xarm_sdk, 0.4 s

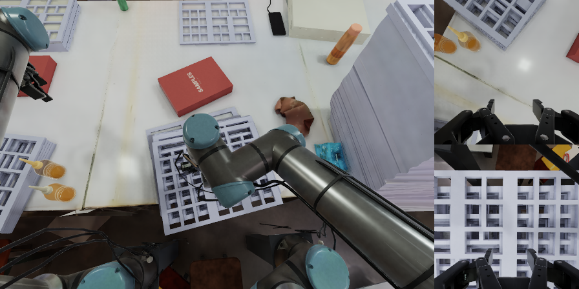R 310 25 140, 0 0 -100, -18 98 0, 61. L 577 534 250, 0 0 -100, 89 45 0, 68. Camera 133 19 804, 37 -6 -93, -7 -100 4
right.set_servo_cartesian([310.3, 24.5, 140.0, -179.9, 0.2, -169.5])
right.set_gripper_position(591)
left.set_servo_cartesian([577.3, 533.9, 250.2, 179.9, 0.0, 116.7])
left.set_gripper_position(662)

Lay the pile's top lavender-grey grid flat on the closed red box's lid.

right.set_servo_cartesian([310.4, 25.0, 102.8, -179.7, 0.2, -169.5])
right.set_gripper_position(588)
left.set_servo_cartesian([577.7, 533.9, 250.3, 179.9, 0.0, 116.7])
left.set_gripper_position(664)
